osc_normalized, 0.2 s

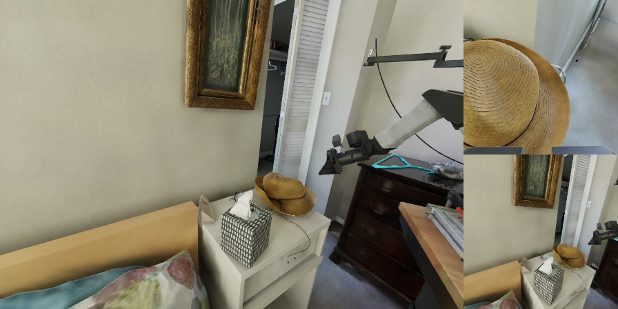R 414 -361 136, 86 -8 -50, -3 -99 9, 0. Camera 441 535 482, 42 -85 -33, -89 -46 5

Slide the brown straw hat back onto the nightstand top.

[0.039, -0.042, 0.006, 0.015, -0.010, 0.012, 1.00]
